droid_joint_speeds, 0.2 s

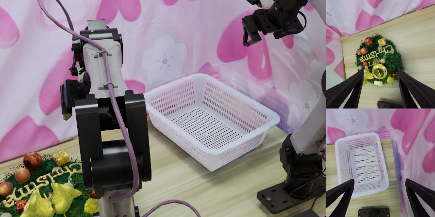R joints -13 68 89 -78 -5 -11, 255 -270 325, 55 -3 -84, -2 -100 2, 90. L joints -15 65 66 -67 -19 -1, 253 220 232, 46 22 -86, -10 -95 -30, 58. Camera -502 380 752, 75 -36 -56, -44 -90 0

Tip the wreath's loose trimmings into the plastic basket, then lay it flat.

[0.06, -0.43, -0.16, 0.06, -0.01, 0.09, 0.00, -0.81, 0.61, -0.20, -0.34, -0.89, -0.94, 0.54]
